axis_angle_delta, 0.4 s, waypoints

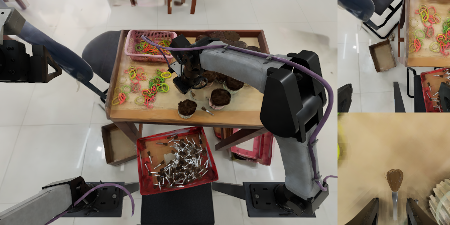R 400 -13 14, 13 7 -99, 60 -80 2, 28. L 272 348 298, 45 -1 -89, 0 -100 2, 90. Camera 56 52 578, 38 0 -92, 0 -100 0

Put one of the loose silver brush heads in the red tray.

right position: 0.0 0.0 0.0; rotation: 0.72 -0.66 0.22 0.1; gripper: 2.2
